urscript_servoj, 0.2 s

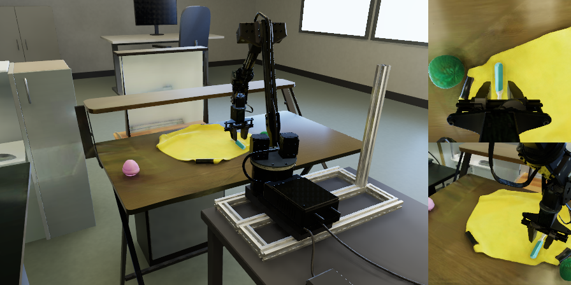R joints -20 28 13 1 47 -16, 328 -124 36, 1 0 -100, 8 100 0, 28. Camera -509 419 430, 81 -44 -39, -48 -88 0
servoj([-0.3503, 0.4848, 0.2232, 0.0187, 0.8261, -0.2855])
rq_move(127)

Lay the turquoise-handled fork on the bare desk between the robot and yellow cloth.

servoj([-0.3580, 0.5382, 0.2277, 0.0288, 0.7788, -0.3048])
rq_move(123)
